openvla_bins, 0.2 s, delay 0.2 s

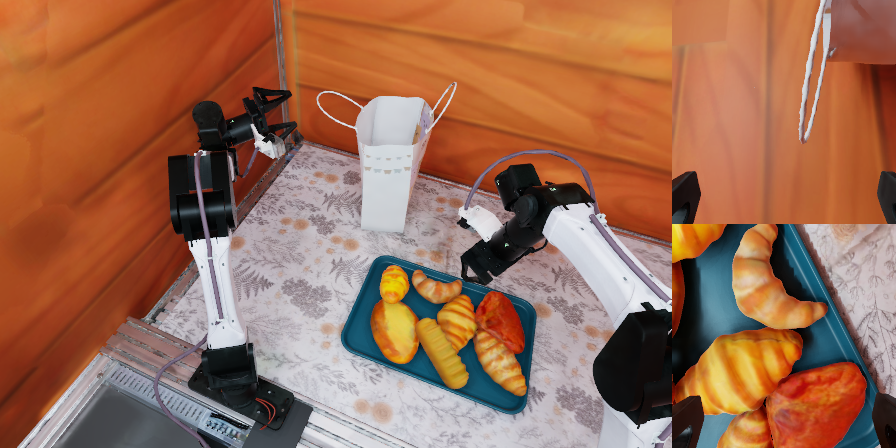R 286 83 853, -20 47 86, 78 -46 43, 82. L -105 -253 965, 90 -39 20, 6 56 83, 86. Camera 849, 1 -66 -75

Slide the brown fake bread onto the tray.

128 129 128 128 128 129 230 128 128 128 128 128 128 242
